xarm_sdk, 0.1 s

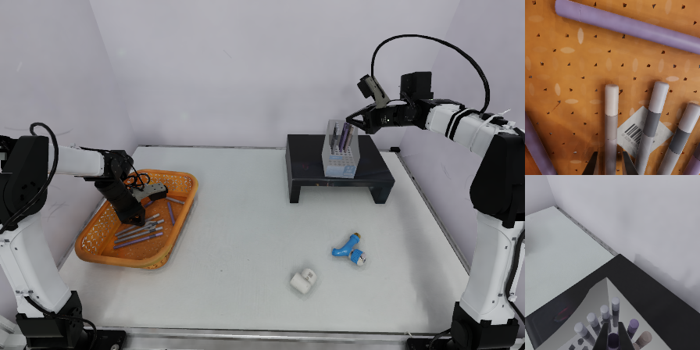R 549 -246 271, 58 70 -42, 76 -65 -2, 7. L 343 392 19, 10 -13 -99, -77 -64 1, 19. Camera -169 10 668, 75 1 -66, 2 -100 1
right.set_servo_cartesian([548.9, -245.9, 271.3, -177.1, -65.3, 47.1])
right.set_gripper_position(64)
left.set_servo_cartesian([342.9, 391.8, 18.5, 179.4, -9.6, -50.1])
left.set_gripper_position(168)

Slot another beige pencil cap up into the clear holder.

right.set_servo_cartesian([548.3, -246.8, 272.1, -177.0, -65.3, 46.9])
right.set_gripper_position(0)
left.set_servo_cartesian([343.1, 392.1, 17.7, 179.6, -9.4, -50.4])
left.set_gripper_position(154)
